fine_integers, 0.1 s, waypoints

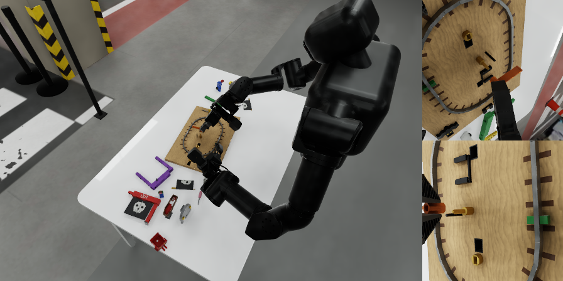R 529 -2 88, 49 6 -87, -10 99 2, 12. L 433 95 84, 52 -74 -42, -45 -66 61, 100. Camera 49 745 1082, 31 -55 -78, -87 -50 0
52886,-231,8810,-1245,26202,560,1194,43283,9507,8429,21180,-2460,8959,9960

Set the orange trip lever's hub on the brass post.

53179,249,7955,-1224,26188,558,0,43284,9501,8434,21161,-2451,8944,9960
